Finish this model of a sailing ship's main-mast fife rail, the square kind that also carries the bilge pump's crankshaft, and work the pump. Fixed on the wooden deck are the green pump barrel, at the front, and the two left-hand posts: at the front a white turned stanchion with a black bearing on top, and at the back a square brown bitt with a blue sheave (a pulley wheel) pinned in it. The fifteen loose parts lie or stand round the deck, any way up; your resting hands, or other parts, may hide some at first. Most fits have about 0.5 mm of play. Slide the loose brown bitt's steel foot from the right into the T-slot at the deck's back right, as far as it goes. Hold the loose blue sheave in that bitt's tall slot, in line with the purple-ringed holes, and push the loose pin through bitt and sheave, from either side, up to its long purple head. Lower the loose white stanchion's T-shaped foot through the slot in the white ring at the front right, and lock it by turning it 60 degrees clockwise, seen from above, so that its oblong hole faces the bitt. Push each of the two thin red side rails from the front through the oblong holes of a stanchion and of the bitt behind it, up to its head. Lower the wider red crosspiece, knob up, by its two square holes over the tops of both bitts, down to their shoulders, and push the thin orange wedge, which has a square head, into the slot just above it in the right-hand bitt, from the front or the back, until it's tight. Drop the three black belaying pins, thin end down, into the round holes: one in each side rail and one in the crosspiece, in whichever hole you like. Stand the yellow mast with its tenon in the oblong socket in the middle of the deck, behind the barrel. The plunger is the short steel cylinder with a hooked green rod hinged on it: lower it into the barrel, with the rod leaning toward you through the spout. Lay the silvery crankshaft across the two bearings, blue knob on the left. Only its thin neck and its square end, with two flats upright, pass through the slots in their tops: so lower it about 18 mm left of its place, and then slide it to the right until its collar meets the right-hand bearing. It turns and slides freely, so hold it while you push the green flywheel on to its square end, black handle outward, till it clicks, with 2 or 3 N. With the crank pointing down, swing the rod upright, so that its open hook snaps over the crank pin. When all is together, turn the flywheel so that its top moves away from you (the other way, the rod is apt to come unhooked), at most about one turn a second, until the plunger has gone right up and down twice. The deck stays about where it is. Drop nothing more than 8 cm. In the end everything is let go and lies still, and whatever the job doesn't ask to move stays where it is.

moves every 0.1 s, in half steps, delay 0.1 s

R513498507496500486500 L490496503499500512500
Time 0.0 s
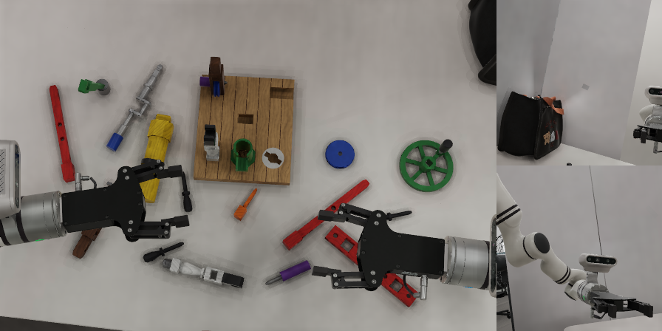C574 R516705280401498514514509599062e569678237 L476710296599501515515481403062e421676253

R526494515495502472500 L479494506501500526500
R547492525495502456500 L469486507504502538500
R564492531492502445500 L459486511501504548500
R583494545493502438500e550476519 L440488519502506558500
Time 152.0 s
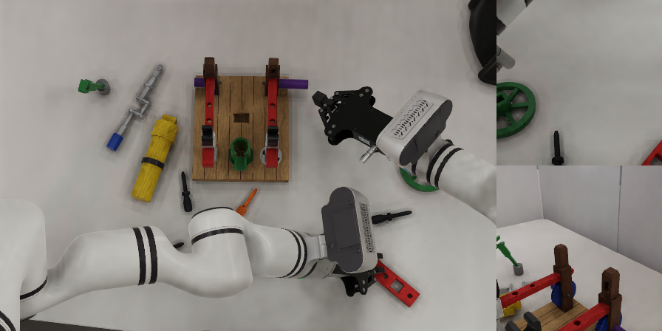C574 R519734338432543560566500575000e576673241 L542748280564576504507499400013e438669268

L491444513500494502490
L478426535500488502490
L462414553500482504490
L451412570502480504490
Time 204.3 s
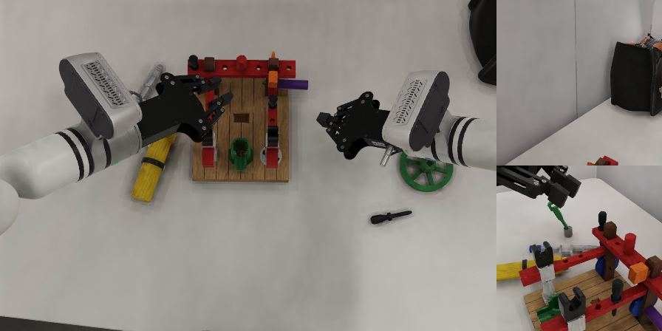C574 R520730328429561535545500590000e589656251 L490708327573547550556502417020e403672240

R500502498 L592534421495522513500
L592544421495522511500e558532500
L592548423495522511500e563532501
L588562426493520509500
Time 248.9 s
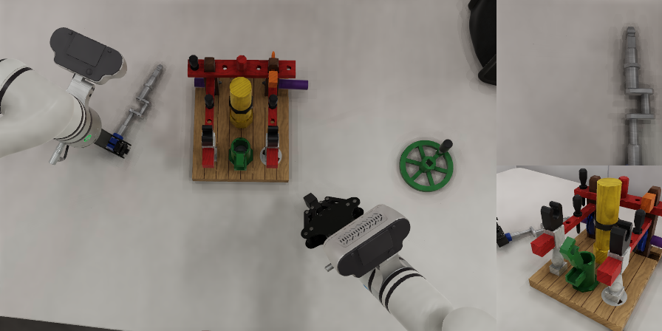C574 R517742303456561566583500555000e595667226 L444753326509598515589499454030e410655271

L502508502
L500504502
hold
L500498502500500500470
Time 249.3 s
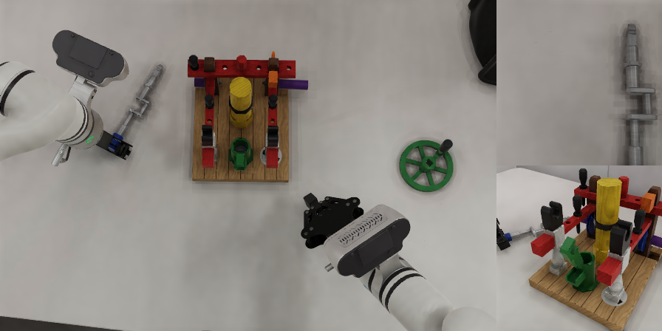C574 R517742303456561566583500555000e595667226 L444755326509598515589499454030e410655271

L500500502500500500470
L502500502500500500483
L502500502500500500486
L502500500500500500486
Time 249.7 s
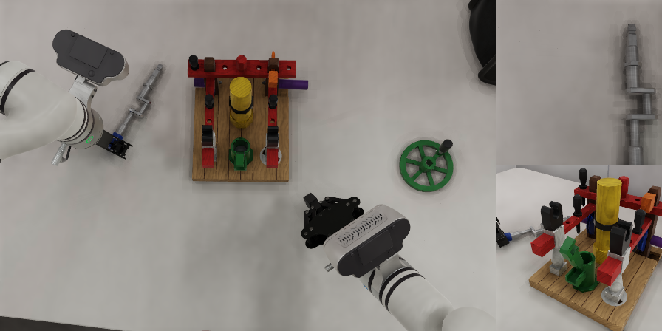C574 R517742303456561566583500555000e595667226 L444755326509598515588500453015e410655271

L500500500500500500486
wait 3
L500488500
L500478500
L499458494500504500490
L500442486500508502490
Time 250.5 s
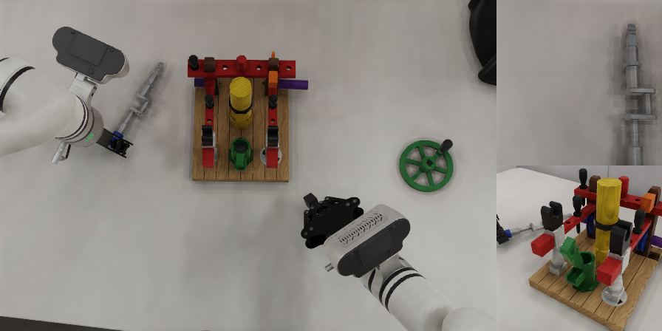C574 R517742303456561566583500555000e595667226 L445751326509598515588499453015e409654272

L502420468498520502490
L505406451498530502490
L513400450498538504490
L519398454498544504490
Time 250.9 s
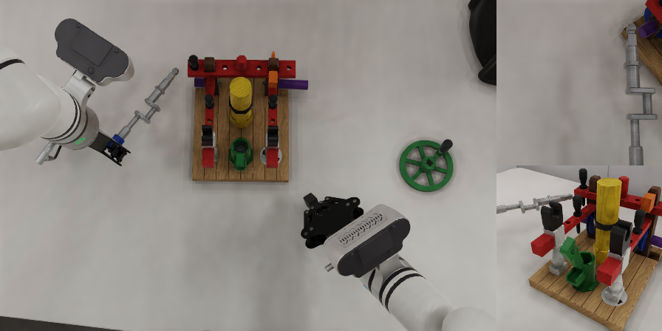C574 R517742303456561566583500555000e595667226 L448734318511599513578499438015e402646272

L531412470498542502490
L532432482498540502490
L537446488500538500490e518480520
L540452494500538500490e522486520
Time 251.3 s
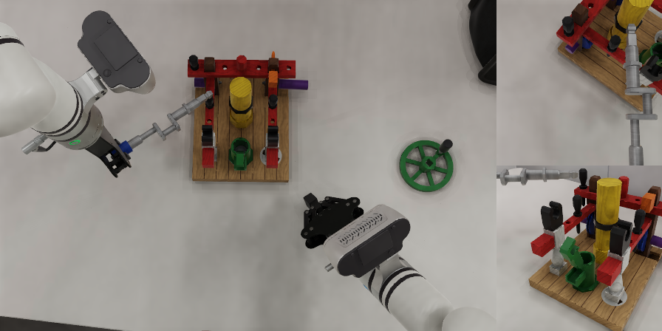C574 R517742303456561566583500555000e595667226 L454718312513599508555499417015e402637275

L542464497500542500490
L549468505500544498490
L551496521500546498490
L550520535500548496490
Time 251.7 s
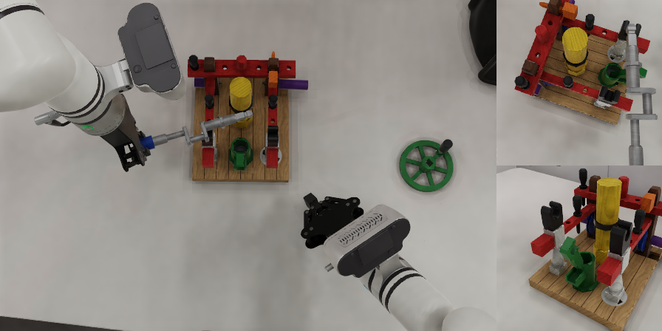C574 R517742303456561566583500555000e595667226 L463711313515599503526499403015e408635280

L543544540500540496490
L535554542500530496490
L521550524500516498490
L513540507
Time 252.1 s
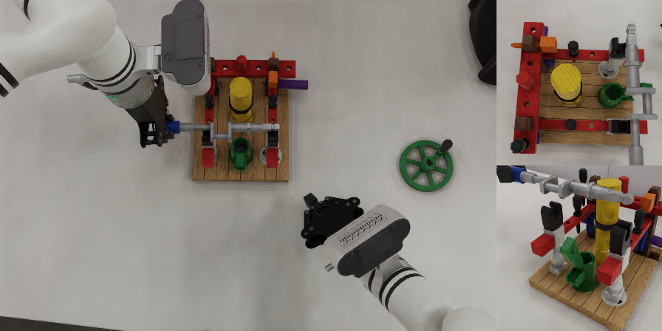C574 R517742303456561566583500555000e595667226 L469720321517599499500499400015e418637284

L506524499
L500510498
L500500500
hold
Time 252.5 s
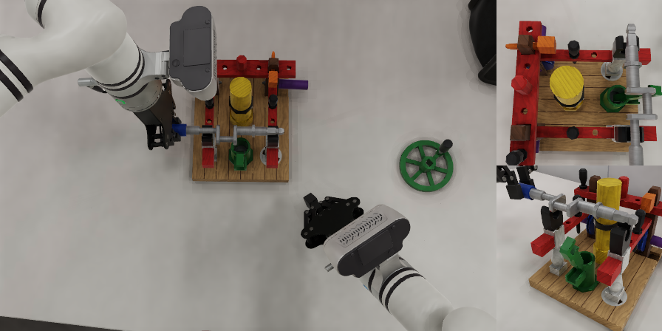C574 R517742303456561566583500555000e595667226 L471724321517598499499499400015e420640284

hold
hold
L498500500
L496500500498502500490
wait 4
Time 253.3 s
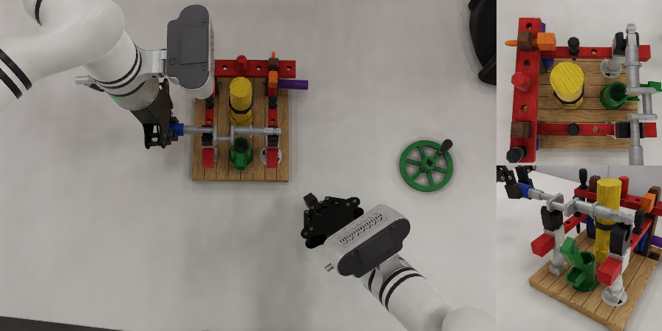C574 R517742303456561566583500555000e595667226 L470724322517598498498498400015e420639284

L502502500
L500506500
L500508500
L500510500
L498512500
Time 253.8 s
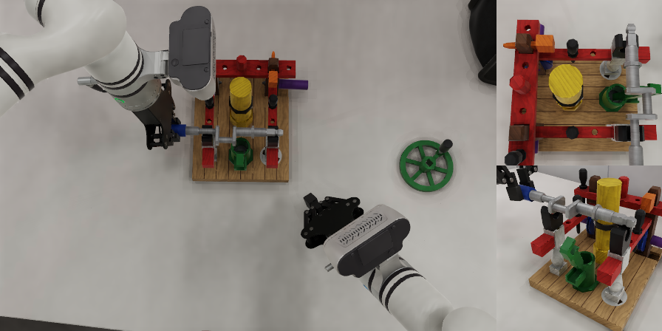C574 R517742303456561566583500555000e595667226 L470725321518598498498498400015e421640284

L496512500
L496514500
L496514500
L498514500
